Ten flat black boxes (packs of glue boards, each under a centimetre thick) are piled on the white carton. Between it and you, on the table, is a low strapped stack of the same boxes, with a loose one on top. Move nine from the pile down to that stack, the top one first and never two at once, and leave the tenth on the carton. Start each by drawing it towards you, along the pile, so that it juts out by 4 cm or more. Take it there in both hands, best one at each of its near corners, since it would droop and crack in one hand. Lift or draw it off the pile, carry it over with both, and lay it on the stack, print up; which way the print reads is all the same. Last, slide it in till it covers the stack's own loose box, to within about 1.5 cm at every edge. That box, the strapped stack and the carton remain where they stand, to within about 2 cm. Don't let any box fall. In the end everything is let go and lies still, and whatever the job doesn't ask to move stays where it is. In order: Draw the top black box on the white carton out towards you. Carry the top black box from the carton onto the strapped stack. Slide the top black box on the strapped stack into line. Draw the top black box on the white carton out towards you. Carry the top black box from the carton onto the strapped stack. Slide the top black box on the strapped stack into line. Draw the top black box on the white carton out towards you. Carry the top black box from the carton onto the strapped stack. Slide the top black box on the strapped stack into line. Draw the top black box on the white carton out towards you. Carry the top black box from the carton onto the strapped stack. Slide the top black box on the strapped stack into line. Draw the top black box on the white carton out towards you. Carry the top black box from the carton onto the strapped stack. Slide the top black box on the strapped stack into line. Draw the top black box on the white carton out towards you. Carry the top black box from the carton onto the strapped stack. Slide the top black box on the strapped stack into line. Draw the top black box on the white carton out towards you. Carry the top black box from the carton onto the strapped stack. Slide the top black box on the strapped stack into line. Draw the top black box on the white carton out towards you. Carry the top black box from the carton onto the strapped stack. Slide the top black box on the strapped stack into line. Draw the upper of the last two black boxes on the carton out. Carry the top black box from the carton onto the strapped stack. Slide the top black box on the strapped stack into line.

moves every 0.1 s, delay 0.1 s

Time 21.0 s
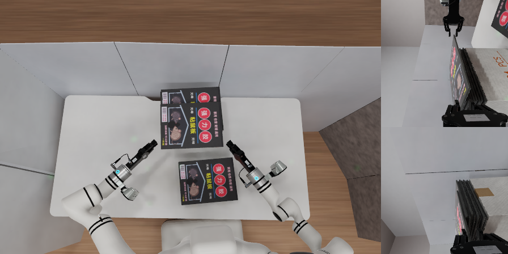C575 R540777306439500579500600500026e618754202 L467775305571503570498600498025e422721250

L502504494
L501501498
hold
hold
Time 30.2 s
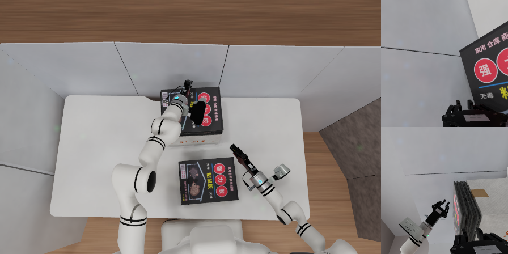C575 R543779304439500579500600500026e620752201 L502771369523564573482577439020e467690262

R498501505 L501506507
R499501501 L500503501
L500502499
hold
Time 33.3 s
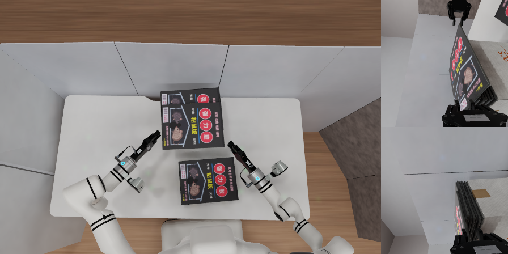C575 R541779305439501579500600500026e619754203 L469773310568508572495600493025e427713255

R499498501 L498518473507505495500
R499498501 L501513484503503497500
R499498501 L502505493
R499498501 L501502497
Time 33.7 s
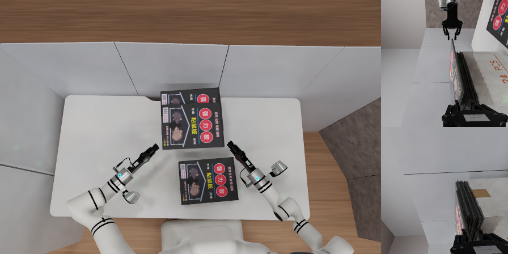C575 R541779306439501579500600500026e619754203 L469779303572500569500600500025e423728248

hold
hold
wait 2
R488500501 L512500503
R476500502 L524500505
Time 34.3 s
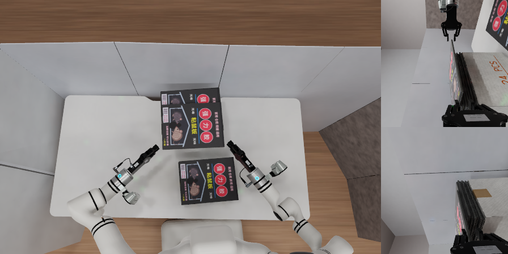C575 R539779306439501579501600500026e617755203 L470779302573500569500600500025e424729249

R471498502500501501500 L527499506
R474498502 L524499506
R485499501499500501490 L515499505500500500490
R494500500500500501490 L507499503500501500490
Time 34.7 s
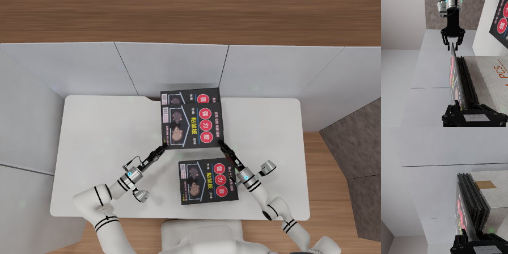C575 R529779307439501579500600500022e611760202 L480779304573500568500600500022e427728252

R499499500500500500478 L501499502500500500478
R499500500500500500483 L501499501500500500483
R500500500500500500494 L500499500500500500494
R500500500500500500494 L500499500500500500494
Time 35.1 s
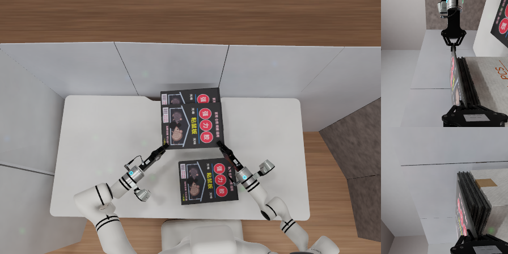C575 R529779307439500579500600500007e610760201 L480779304573500568500600500007e428727252

R500500500500500500494 L500500500500500500494
hold
R501497494 L501497494
R501495487 L501495488
R503493471 L503492472
R504492457 L504491458
R508496446 L508496446
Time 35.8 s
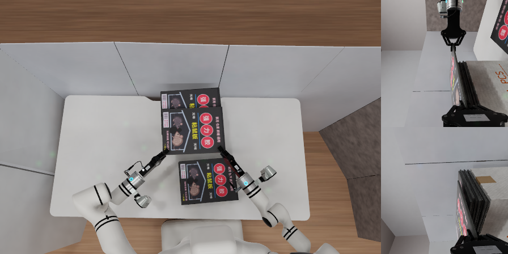C575 R530776296439500580500600500007e612757192 L481776294573500569499600501007e427728251

R511499440 L511499440
R515505439499499500494 L514505437498499499494
R517509440e517470472 L516509438e484531468
R519517442499498500494 L518518440498498499494e484535459
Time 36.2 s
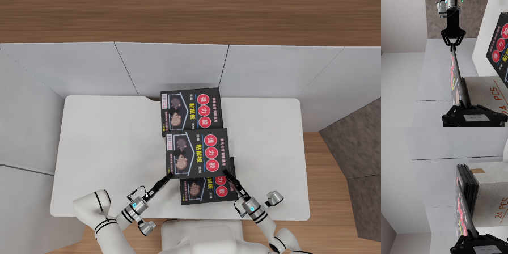C575 R535777272439500579500600501007e616749177 L486776269572500569499600502007e425737243

R520523444 L520523442498498499494
R521533452498499499494 L520534450496499499494
R520541458497499499494 L519541456496499499494
R516550470497499500494 L516549467497498500494e511533451
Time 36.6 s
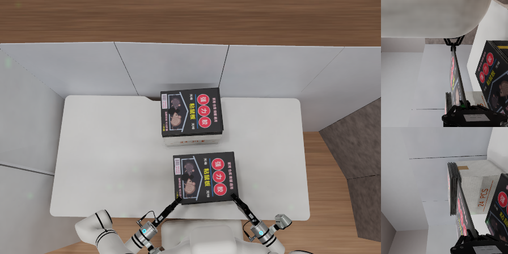C575 R543789251437502577500600498007e617746174 L494789248571501570500600498007e425752226

R513556479497499500494 L512555477497498500494e516529451
R507551490 L506551487
R503546496499500500494 L503545494499499500494
R501530500 L501530498
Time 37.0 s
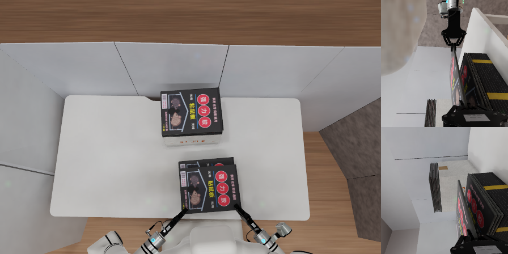C575 R547811245436504576500600495007e609755178 L498811241571503570501600494007e432762210

R500517501 L500517499
R500507501 L500507500
R500502501
hold
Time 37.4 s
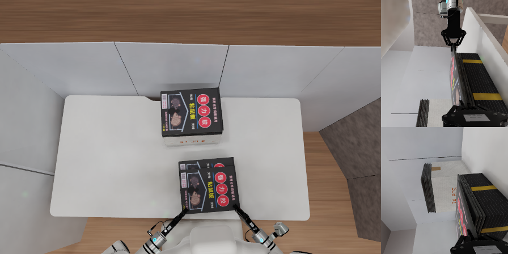C575 R547815245436504577500600495007e603760182 L498815241571504571500600495007e436765204

hold
hold
R500502501499501500520 L500502500499500500520
R500505501498501500520 L500505500498500500520
R500507500497501500515 L499507500498500500515
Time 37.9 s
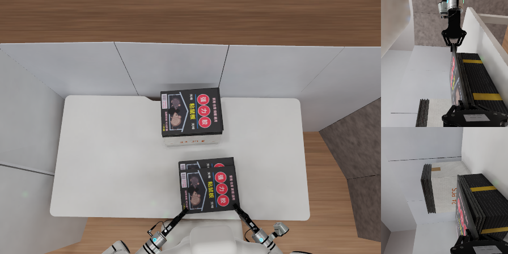C575 R547816246437505577500600494024e603760182 L498816241571504571501600493023e436765203

R500508499 L499508500498500500500
R498505485 L503505486
R495501471 L507501472
R496501471e492497485 L506499472
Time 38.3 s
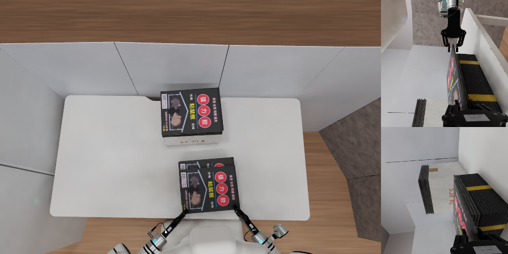C575 R547817240437506578500600493025e600761180 L499818236570505571501600492025e438765200

R499501481e495497489 L502500481
R502501491499500499475e499497493 L500501490500501501474
R500501495499500499475e501497495 L501501494500501500474
R501501506499500500487 L500500506500500500487
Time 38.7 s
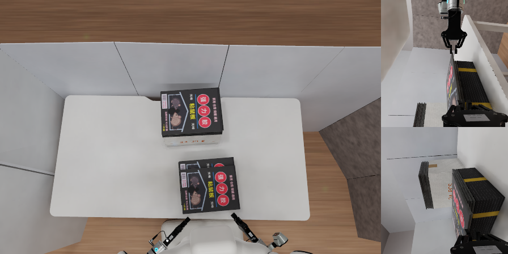C575 R546817236437506577500600492007e598761178 L500818232571505571501600491007e439766196

R500502515 L500500516
R499501524 L497501526
R499501529 L496501530
R500500523 L497501525
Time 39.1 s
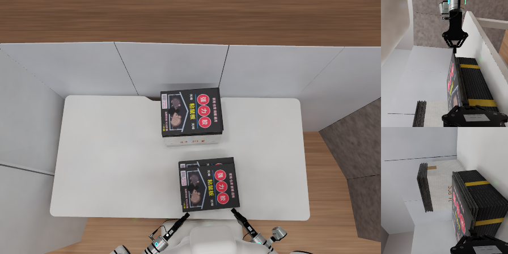C575 R545818243437507577500600491000e601760179 L500817239570505571502600491000e437765201

R500500516 L498501518
R500501507 L499502508e493497505
R501501502 L499502503e494498500
R502502499 L499502499
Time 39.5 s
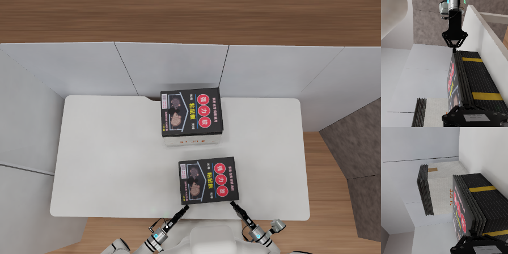C575 R545817249437506577500600492000e602760181 L499817245570505571502600492000e436765205

R501502499
R501502499
R501501499
hold
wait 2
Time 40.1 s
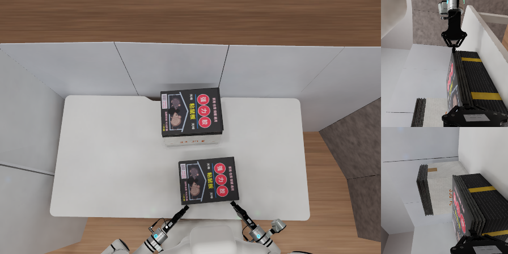C575 R545817249437507577500600491000e603760181 L499818245570505571501600491000e435764206

hold
R500494497 L500493498
R500486495 L500486495
R502482497 L498474503
R503481500 L497467512
R503477507500500499514 L497459529500501499514
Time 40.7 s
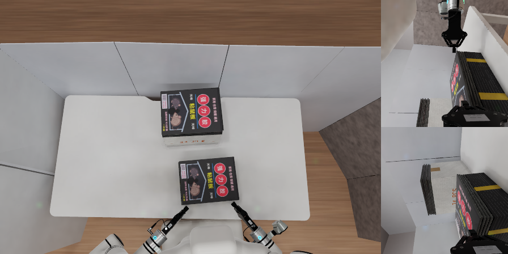C575 R546811248437507577500600491000e608755177 L498809245570506571500600491000e429759214

R503473512500500499507 L498455541500501499506
R503472518501500500510 L498457551500500500507
R502475521500500500505 L499461553
R501477524501500500514 L500465555498498502510
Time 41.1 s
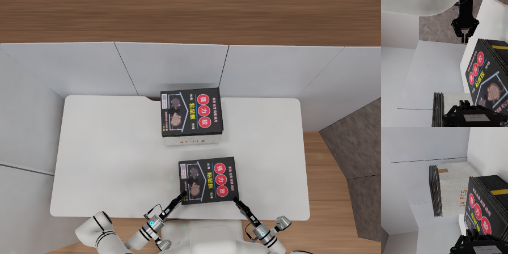C575 R546801255437508577501600491012e615749175 L497791264570506571501600491009e422745234

R500478525501500500510 L500468557496497503508
R499481527501500500510 L501471559494495505508
R498482528502500501505 L501473560493493506500
R498483529 L503476560491493507500
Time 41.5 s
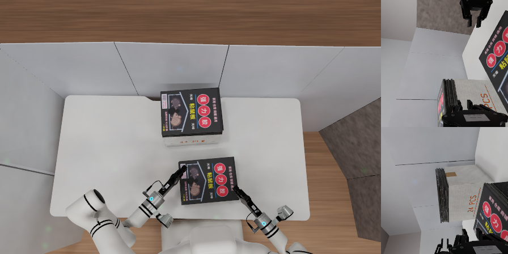C575 R546793266437506578500600492026e619747178 L497780288564518575495598481019e423723249

R497484529502500500500 L503479561491493508500
R497485530 L504481563491492508500
R497486530503500500500 L505484563490491508500
R496486530503500500500 L506486563490491508500
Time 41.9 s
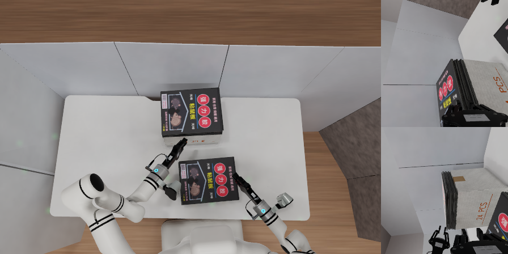C575 R546788278438505578501600495026e621748184 L497775314550537578487593465019e432698257

R495487531502500501500 L506488563490492508500
R494488532502500501500 L507491563490492508500e547459502
R495489532503501501500 L507493564490492507500e555471502
R495491532 L509498562491493507500
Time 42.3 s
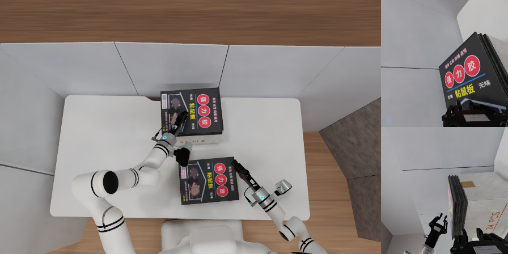C575 R544784289438503578501600497026e621750191 L498772337537552577484585450019e446683259

R494493532e499505529 L509501562492494508500
R494494529502500500500e499504528 L509505555493495506500
R493496525 L509506548495496504500
R496498518 L506507531496498503500
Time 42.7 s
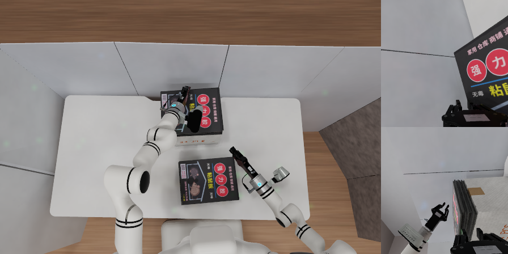C575 R543782301439501579501600499026e620753200 L500772363525563574482578440019e464685261

R497497512 L503507518497499502500
R498499506 L500506507
R498499502 L500503501e495506502
L500502499e494502501
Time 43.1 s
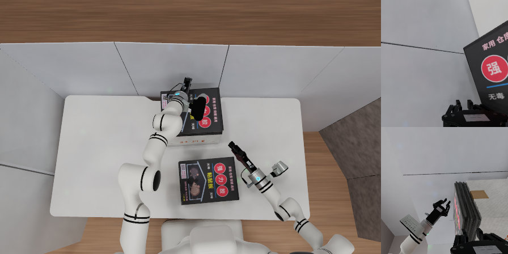C575 R542781305438500579501600500026e619753204 L501774370522566572482576437019e469695263

hold
hold
hold
hold
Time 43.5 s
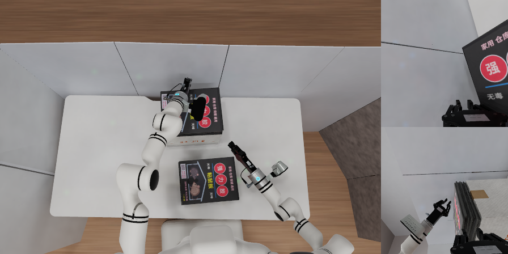C575 R542781305438500579500600500026e619753204 L501774370522566572481575437019e468695264

hold
hold
hold
hold
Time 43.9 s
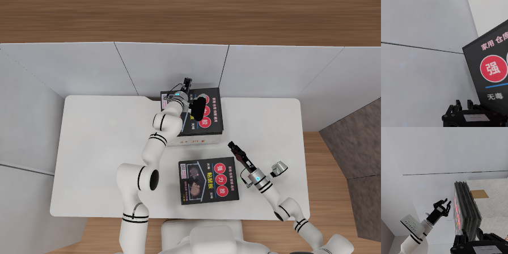C575 R542781305438500579500600500026e619753204 L501774370522566572481575437019e468696264

L500505500
L499511500
L499512498
L499508497
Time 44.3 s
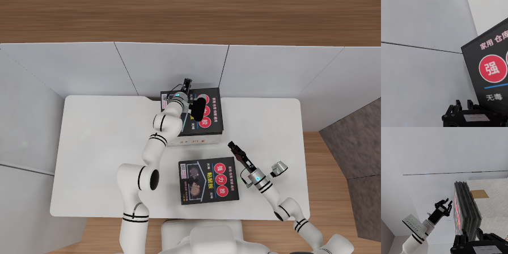C575 R542781305438500579500600500026e619753204 L501777370522566572481575437019e468696264

L500503492
L500502486
L502498479
L502499474
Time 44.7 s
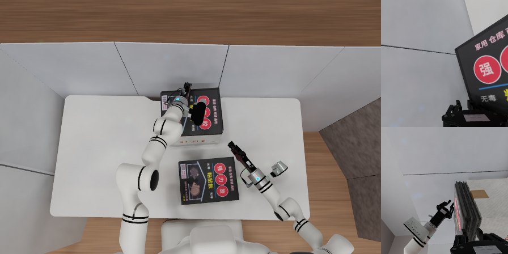C575 R542781305438500579500600500026e619753204 L501778364522566572482575437019e469692263

L502499472
L502498472
L500491477
L498484482e512476487
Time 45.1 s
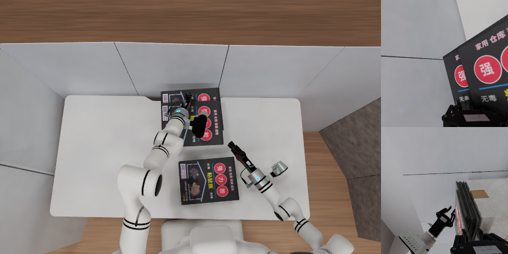C575 R542781305438500579500600500026e619753204 L502778352522566571481575436019e472681259

L488482482501500499506e506476487
R499500500 L481486478502504503506
L469491471507505498500
R498499500 L465490466512509493500
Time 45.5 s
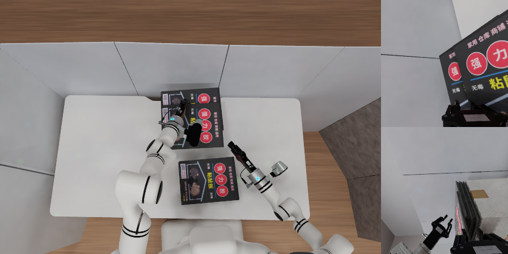C575 R542781305439500579500600500026e619754204 L495771343526562574481579442025e468676256

R497499500 L458497460514511491500e437515512
R497499500 L459498461517512489500
R497500500 L458504459517513487500
R497499500 L459507458518514487500
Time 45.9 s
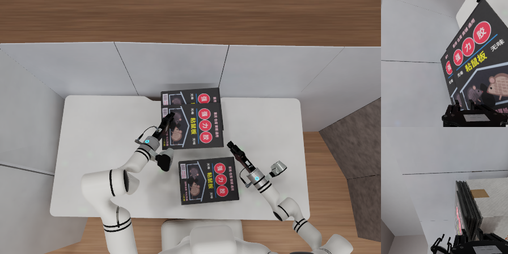C575 R541781306439500579500600500026e619754204 L482769329546541579483591463025e448683259

R497499500 L461513455518514488500
R498499500 L466518452517514488500
R498499499 L478523455513511490500
R498499499 L488526459510509493500
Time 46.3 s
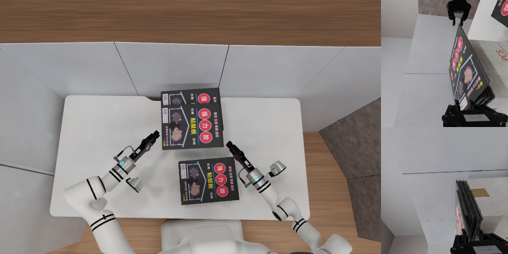C575 R540781306439500579500600500026e618754204 L469773312567510573494599491025e427713255

R498500500 L498520473506506495500
L501514484503502498500
L502505494
L501502498
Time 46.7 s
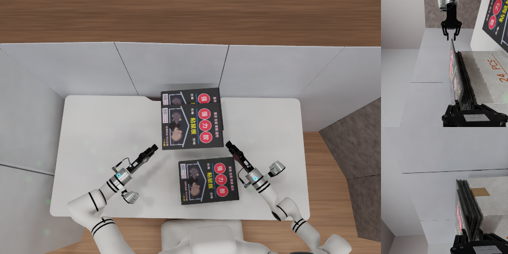C575 R539781306439500579500600500026e618755204 L468780303572501569499600500025e423730247

hold
hold
R488500501 L513500502
R477500503 L525500505
R473498503 L529499506
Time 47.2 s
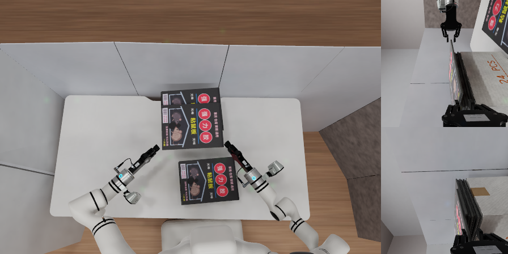C575 R535781306439501579501600500026e615757204 L472781303572501569499600500025e425730249

R476497503 L526499506
R485498502500500501490 L516499504500500499490
R493498501500500501490 L507499502500500499490
R498498500500500500478 L501500501500500500479
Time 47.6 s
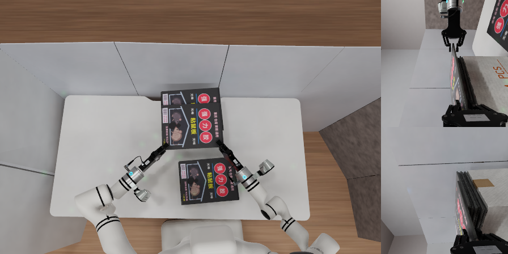C575 R529781307439500579500600500020e610760204 L479780304573500569500600500019e428729251

R499498500500500500483 L501499501500500500483
R500498499501500501494 L501499501500500500494
R500500499500500500494 L500500500500500500494
R499499499500500500494 L500500500500500500494
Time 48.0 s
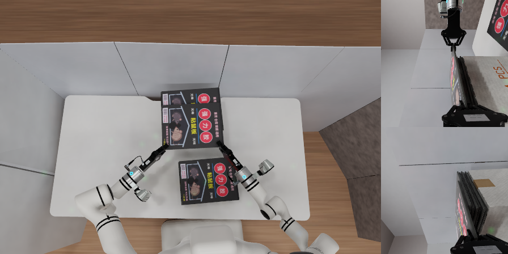C575 R529781307439500579500600500007e610760204 L479780305573500569500600500007e428729252

hold
hold
hold
R499497494 L500497495
R499495488 L500495489
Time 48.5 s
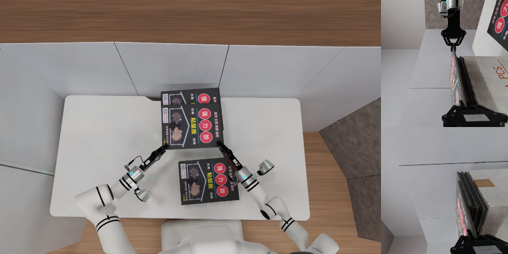C575 R529780307439500579500600500007e610760202 L479780304572500569500600500007e428729252

R502492472 L503492473
R505491458 L505491459
R508495447 L509495447
R511498442 L511498441
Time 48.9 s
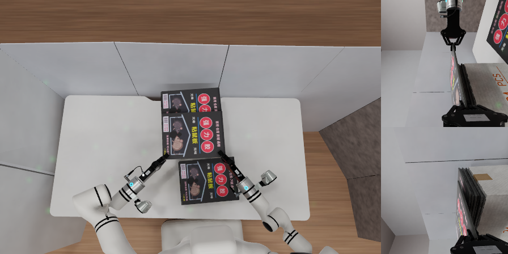C575 R531777291439500579500600501007e613756190 L481777289572499569499600502007e426730249

R514504440 L514504439498499499494
R516507441499499500494 L517508439e485528470
R519515443e516474481 L519515441e485532462
R520519445499498500494e512479487 L520519442498499499493
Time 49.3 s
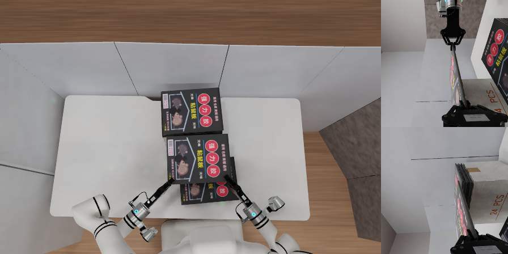C575 R536779270439500579500600500007e617749177 L486779267571500570499600502007e424739242

R520529451 L521529448497499499494
R520537457498499499494 L520537454497499499494
R517546468498499499494 L517546465497499499494e510532450
R514553477498499499494 L514553474e514529449
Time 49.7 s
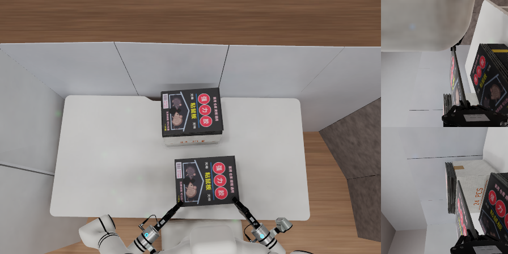C575 R545795249437502577500600498007e616748175 L496795246571502571500600498007e427755222

R508550488 L508549485
R504545495 L504544492499499501494
R501530500 L501529497
R499518502 L500517499
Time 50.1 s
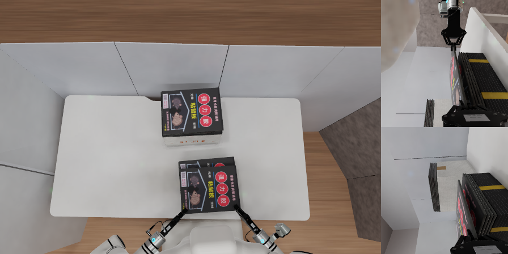C575 R547811245436503577500600497007e607757179 L498811242571503571500600496007e432763208

R500507502 L500507499
R500502502 L501502499
hold
hold
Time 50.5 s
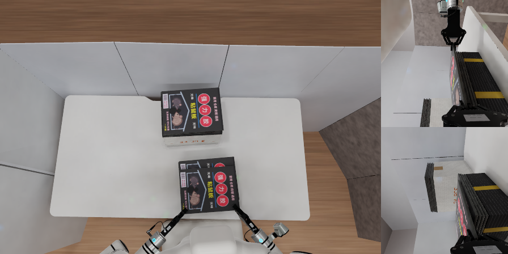C575 R547814245436503577501600497007e603760182 L498814242570503571500600496007e435764204

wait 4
R501502501498501500520 L501502499499501499520
R501504500497501500520 L501504499498501499520
R501505499497500500515 L500505500498501500515
R502506499 L499506500
R500504484 L502503487
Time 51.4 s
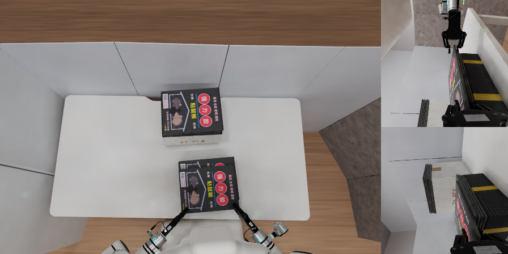C575 R547815246437505577500600494025e603760181 L498815241571504570501600494025e436765203

R497501470e490498482 L506500473
R497501471e490497483 L505499474
R502502482 L501500482
R502502490498501500475 L499500491499499500475
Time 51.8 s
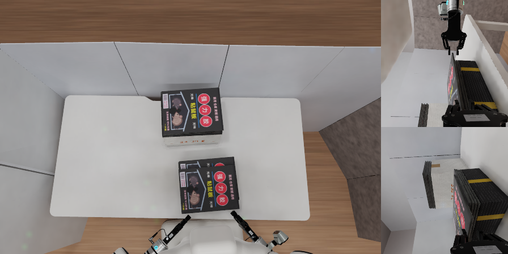C575 R546815237437505577500600494026e600760178 L500816233571504570501600494025e438765198

R500502495498501500475 L499500496499499500475
R500501506499500500487 L498500508500500501487
R500501515 L497501518
R500500524 L495501528
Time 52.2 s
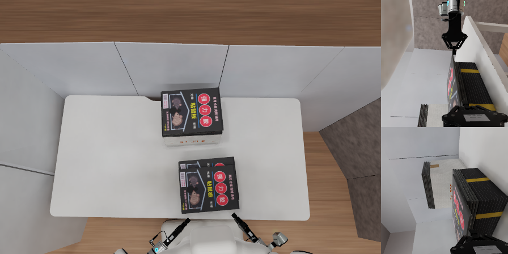C575 R545816238437505578500600493000e600760177 L500816233571505570501600493000e437765198

R500501528 L495501531
R500501523 L496500526
R501501516 L497500519
R501501507 L497501510e495498502
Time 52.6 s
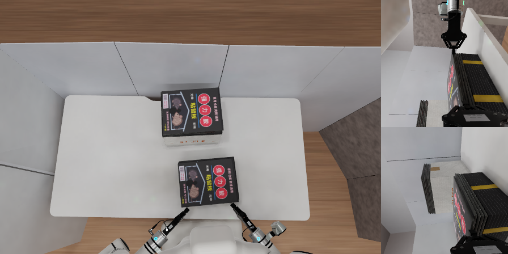C575 R545816248437505577500600493000e603760180 L500815243571505570501600493000e435764206

R502501502 L497501505e495498498
R502502499 L497501501
R502502499 L497501501
R502501499 L498501501
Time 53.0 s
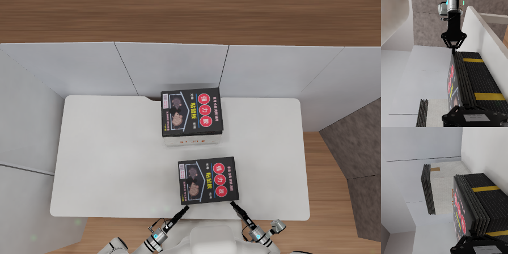C575 R545815249437505578500600493000e603760181 L499816244571505570500600493000e434764207

R502501499 L498501501
L498500501
hold
hold
